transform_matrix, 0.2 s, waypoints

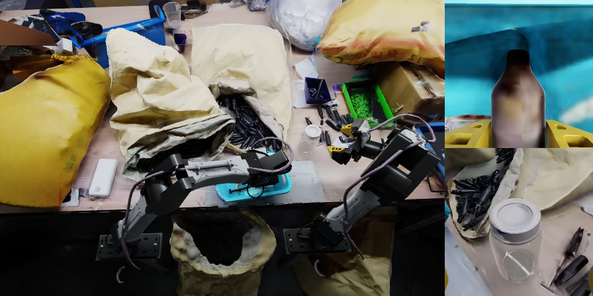R 306 -408 143, 61 71 -35, 76 -65 -1, 93. L 217 -157 45, 34 -25 -91, 4 -96 28, 33. Camera -163 -10 926, 50 0 -87, -3 -100 -2
right matrix: 0.241 0.756 0.609 0.306 0.258 -0.655 0.710 -0.408 0.936 -0.014 -0.353 0.143; gripper: 0.093
left matrix: 0.940 0.045 0.337 0.217 0.136 -0.958 -0.254 -0.157 0.311 0.285 -0.907 0.045; gripper: 0.033

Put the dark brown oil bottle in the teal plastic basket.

right matrix: 0.241 0.756 0.609 0.306 0.258 -0.655 0.710 -0.408 0.936 -0.015 -0.353 0.143; gripper: 0.094
left matrix: 0.941 0.043 0.337 0.220 0.145 -0.948 -0.283 -0.157 0.307 0.315 -0.898 0.047; gripper: 0.000
